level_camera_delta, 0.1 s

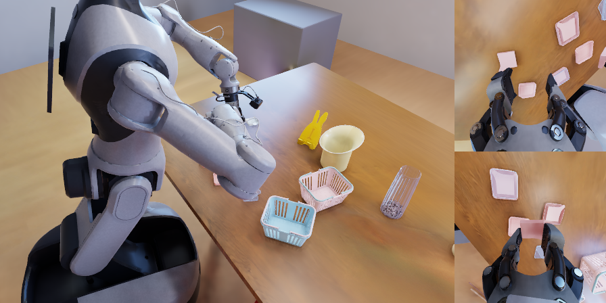R -3 820 931, 3 92 38, 95 -14 27, 38. L 34 821 1118, 15 93 -34, -31 -28 -91, 57. Camera 918, 0 65 76, 100 0 0

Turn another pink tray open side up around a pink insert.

R493521496484508503493 L505522506516499507501
